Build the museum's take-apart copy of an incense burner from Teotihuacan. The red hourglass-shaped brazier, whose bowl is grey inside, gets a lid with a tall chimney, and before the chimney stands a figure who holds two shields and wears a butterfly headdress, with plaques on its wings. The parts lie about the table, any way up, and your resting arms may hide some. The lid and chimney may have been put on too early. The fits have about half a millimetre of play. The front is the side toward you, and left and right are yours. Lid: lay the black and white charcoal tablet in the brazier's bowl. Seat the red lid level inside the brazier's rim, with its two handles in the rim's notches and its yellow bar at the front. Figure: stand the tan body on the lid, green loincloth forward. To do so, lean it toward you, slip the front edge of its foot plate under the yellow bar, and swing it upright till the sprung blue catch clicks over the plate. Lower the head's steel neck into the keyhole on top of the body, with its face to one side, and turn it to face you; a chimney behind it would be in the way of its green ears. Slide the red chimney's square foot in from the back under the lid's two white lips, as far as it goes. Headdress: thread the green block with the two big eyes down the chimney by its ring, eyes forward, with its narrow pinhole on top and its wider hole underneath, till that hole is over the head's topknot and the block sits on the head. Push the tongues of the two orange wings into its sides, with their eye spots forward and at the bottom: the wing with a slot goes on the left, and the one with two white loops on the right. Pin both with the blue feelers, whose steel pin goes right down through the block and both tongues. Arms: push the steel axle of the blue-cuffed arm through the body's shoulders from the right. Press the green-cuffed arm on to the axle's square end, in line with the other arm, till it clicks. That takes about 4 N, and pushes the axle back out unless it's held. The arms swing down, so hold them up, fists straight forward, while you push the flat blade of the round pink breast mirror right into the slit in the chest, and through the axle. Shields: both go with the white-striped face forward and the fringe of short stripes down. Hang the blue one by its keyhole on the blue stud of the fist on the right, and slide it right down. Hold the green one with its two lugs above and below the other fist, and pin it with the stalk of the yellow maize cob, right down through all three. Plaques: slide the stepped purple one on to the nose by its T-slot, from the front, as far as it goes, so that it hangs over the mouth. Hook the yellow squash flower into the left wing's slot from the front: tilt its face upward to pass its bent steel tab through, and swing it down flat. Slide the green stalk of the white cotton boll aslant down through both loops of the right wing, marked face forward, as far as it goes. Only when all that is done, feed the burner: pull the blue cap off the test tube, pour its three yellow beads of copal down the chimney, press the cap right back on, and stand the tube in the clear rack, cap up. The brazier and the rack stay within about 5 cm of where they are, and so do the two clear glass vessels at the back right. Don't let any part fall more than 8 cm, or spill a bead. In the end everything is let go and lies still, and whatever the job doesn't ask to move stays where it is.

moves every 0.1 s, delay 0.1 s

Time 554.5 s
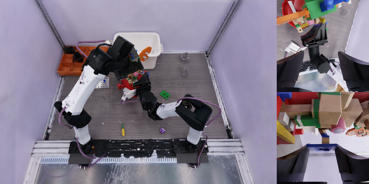C560 R509685384474496597498400496062 L495649365531575558585451518086

R501496499
R501496499
R501496499
R501496499
R501496499
R501498499 L493498503503504501500
R501499500 L485496505506508502500
R500500500 L463499504508511504500
R500501500500500500490 L445496501511513505500
R500501500500500500526 L430498498514515508500
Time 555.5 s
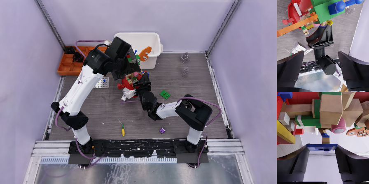C560 R509685384474496597498400496062 L489654366528577557589457515086

R500501500500500500526 L427500496517518510500
R500501500500500500522 L428507499519520514500
L430514503519522518500
R503501494500501501500 L432516505520522521500
R506500488501502501500 L432516505521523523500
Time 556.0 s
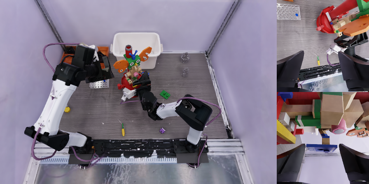C560 R509686384474497597498400496086 L452660364522573565596473498086

R508504477499502501500 L436518499519520523500
R509503470498502502500 L439518494517516522500
R500511468489495506500 L455515493513511517500
R493524473479489509500 L468513494509507511500
R499518483469489517500 L486505501507507506500
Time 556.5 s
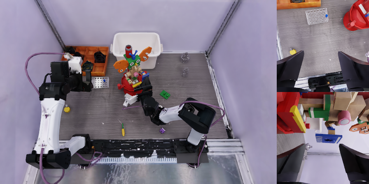C560 R511690375471504595498400504087 L426670359510569572599497488086

R504511489463490524500 L497500505505507503500
R514504484458494529500 L504496507504506501500
R521498480454498533500 L505496507504505500500
R517494473452502534500 L504496506503504499500
R512493468450504535500 L504497506503503499500
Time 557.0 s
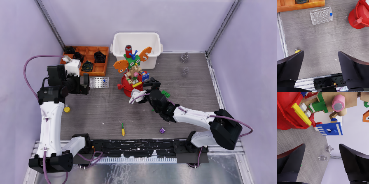C560 R518687371457529586532416544087 L425671359511568573599501484086

R499491471448507533500 L504497505503503499500
R490490475446510531500 L502499504
R483487479445513528500 L501500502
R479488481444515526500
R482489478444518523500
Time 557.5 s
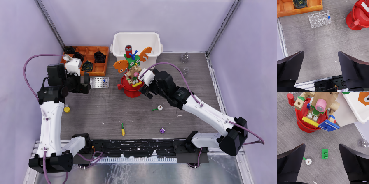C560 R515677367449552568564470571087 L426670360514565575598500481086

R485487474444520522500
R489482471445523520500 L504501508503497502500
R491478470446524519500 L509500517506495504500
R492476477452523517500 L530506520509497505500
R493475482458521515500 L549510521512500504500
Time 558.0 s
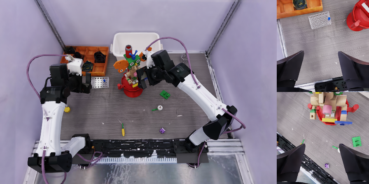C560 R509668363446571545581529551087 L430672363513564576598504480086

R495479490470516511500 L564515513513502502500
R496483496481511508500 L569513506515501500500
R498491496489506504500 L569508497517500497500
R498495497493503502500 L569505490518499494500
R498497499496501501500 L567501480518500489500
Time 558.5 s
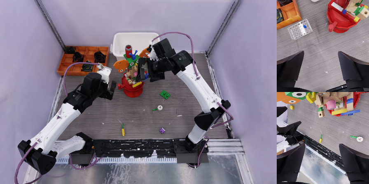C560 R508662361445575536583547530087 L459683361525558577592510462086

R498498501 L568498473518501485500
R498498502 L575496471517506481500
R499497502 L582495472515511478500
R499497503 L584498491512511479500
R499498502 L584505507510510482500
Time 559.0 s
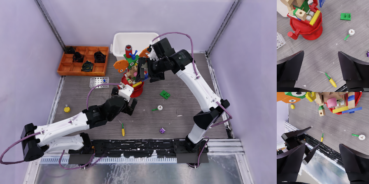C560 R508661361444576534583548528087 L493690345551540576582505443086

R500499501 L577514523509507485500
L573520528509508487500
L561521527508508488500
L552520524508508489500
L544516523508506489500
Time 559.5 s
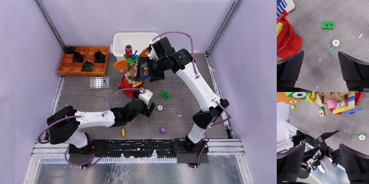C560 R508661361444576534583548528087 L517707352561535572576503435086

L540516521507505491500
L535512520507504492500
L533505520507503492500
L531498521507501491500
L529498522506500491500
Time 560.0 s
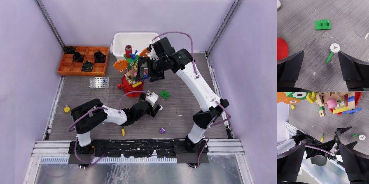C560 R508661361444576534583548528087 L527721358565531569572504431086

L526501522505498493500
L524504523504497494500
L523503523503496495500
L522501522503496495500
L520500520503496495500
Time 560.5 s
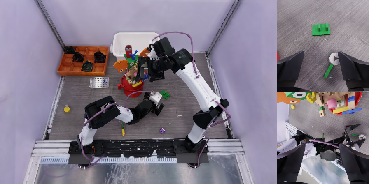C560 R508661361444576534583548528087 L534728364565529570573503431086

L517500519503496495500
L515500517503496495500
L513500517502496496500
L512499516502496496500
L510501515502496497500
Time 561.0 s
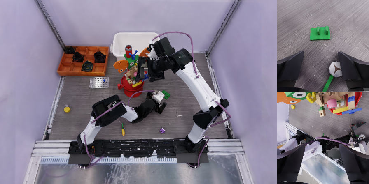C560 R508661361444576534583548528087 L538731367565527571573502432086

L508499512502496498500
L506498509501496498500
L503498507501496499500
L503498507501496499500
L503498507501496499500
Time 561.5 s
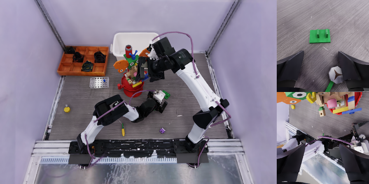C560 R508661361444576534583548528087 L539732369565525571574502432086

L503498507501496499500
L502497506500497499500
L501497503
L501498501
hold
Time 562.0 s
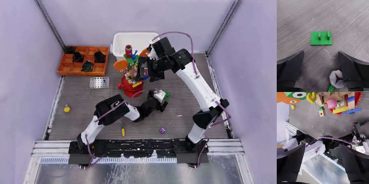C560 R508661361444576534583548528087 L540731371563524574576502435086

hold
hold
hold
hold
hold
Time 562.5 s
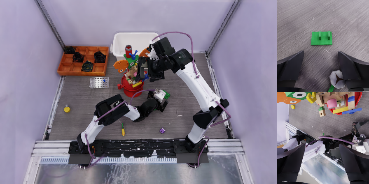C560 R508661361444576534583548528087 L540732371563525574576502435086

L501498500
L501498500
L506501506
L511503513500500498500
L515505517
L511512517
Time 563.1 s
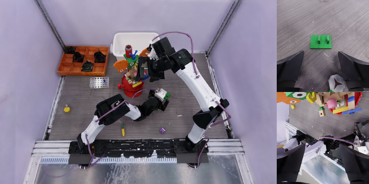C560 R508661361444576534583548528087 L543730374563522575576500436086

L507515513
L504513508
L505511506
L505509505
L505510506
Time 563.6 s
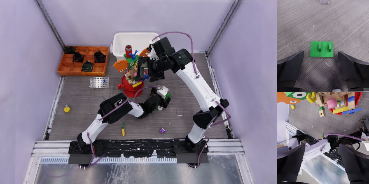C560 R508661361444576534583548528087 L546732378562522575577500436086

L504510505
L503511506
L504511506
L503510505
L501509503
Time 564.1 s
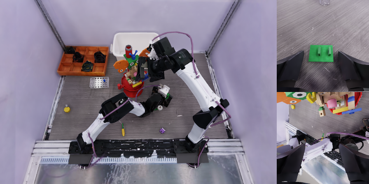C560 R508661361444576534583548528087 L548733380562522575577500436086

L499508501
L499508500
L499507500
L499507500
L499505500
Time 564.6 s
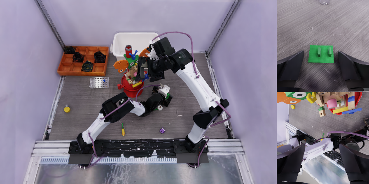C560 R508661361444576534583548528087 L548734380563523574577500436086

L500502500
hold
hold
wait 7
L499502500500500500460
L499502500500500500460
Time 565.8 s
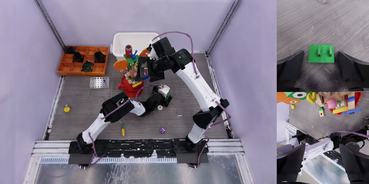C560 R508661361444576534583548528087 L548734380563523574576500435075

L499502500500500501472
L499501500500500501485
L499502500500500501485
L499501500500500501485
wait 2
L499494500
L499487500
L498476499
L498465499
L498459499
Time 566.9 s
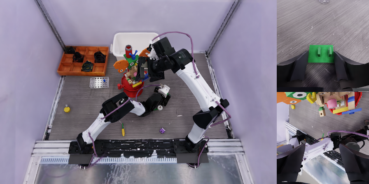C560 R508661361444576534583548528086 L548734380563525574576500435062

L500454500
L502455501502500496490
L504457502503500494490
L505459503504500493490
L506459504505500492490
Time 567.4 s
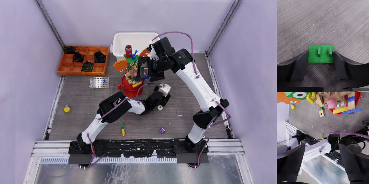C560 R508661361444576534583548528087 L546733379561532573576503435062

L507457504505500491490
L507458504505500491490
L506466503504500492490
L504479503503500495490
L503493501501500497490
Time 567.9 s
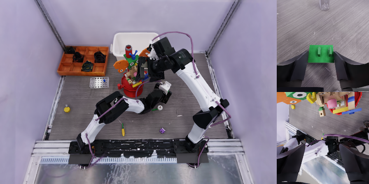C560 R508661361444576534583548528087 L548722380563524574576501435062

L501502501
L501504500
L501504500
L501504500
L501505500
